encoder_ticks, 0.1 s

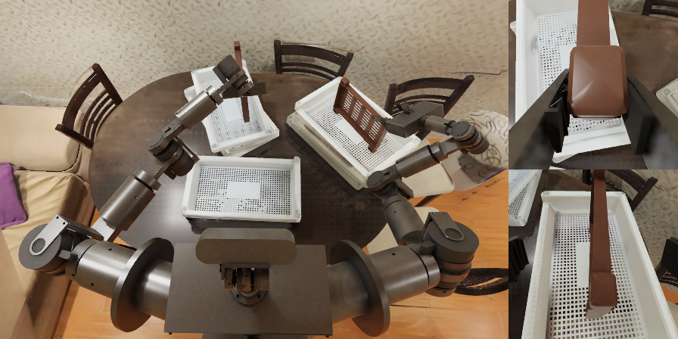R joints 149 -71 -48 -107 11 129 -56, 597 -508 400, 70 36 -62, 51 -86 8, 96. L joints -1 106 -24 -22 150 -84 122, 718 53 375, 64 9 -77, 14 -99 1, 27. Camera -126 -25 1325, 45 2 -89, 2 -100 -2
3747,1241,1505,833,2177,3519,1414,96,2033,3255,1778,1801,3754,1094,3440,27

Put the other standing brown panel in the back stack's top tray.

3747,1241,1505,833,2177,3519,1414,96,2040,3260,1772,1807,3765,1099,3440,0
